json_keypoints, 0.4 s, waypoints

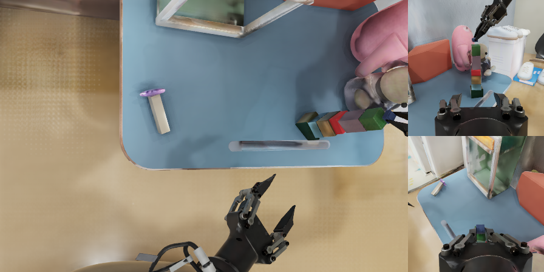R 548 -248 228, 28 58 -77, 90 -44 0, 15. L 400 -95 161, 66 -66 -34, -71 -71 0, 61. Camera 402 280 716, 11 -38 -92, 14 -91 39
{"right": {"points": [514.6, -316.8, 320.6, 532.8, -240.1, 228.4, 564.1, -255.3, 228.5]}, "left": {"points": [320.8, -14.8, 202.2, 371.7, -123.3, 160.9, 429.3, -65.9, 161.3]}}

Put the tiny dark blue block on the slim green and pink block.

{"right": {"points": [514.4, -316.6, 314.6, 539.4, -243.3, 222.5, 557.4, -252.1, 222.5]}, "left": {"points": [321.0, -15.1, 202.4, 371.4, -124.1, 161.3, 429.9, -65.9, 161.6]}}
